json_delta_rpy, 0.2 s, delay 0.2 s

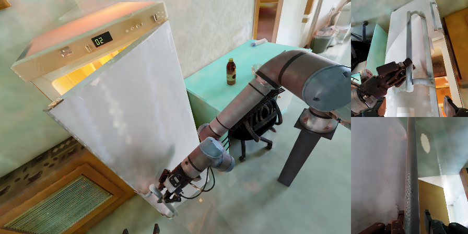R 336 380 171, 37 78 -51, -91 42 0, 33. L 243 472 303, 64 -57 -51, 67 75 0, 87. Camera 12 381 808, 62 -39 -68, -69 -67 -25

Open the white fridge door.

{"right": {"position": {"x": -10.2, "y": -5.4, "z": 0.2}, "rotation": {"roll": -0.2, "pitch": 0.1, "yaw": 1.6}}}
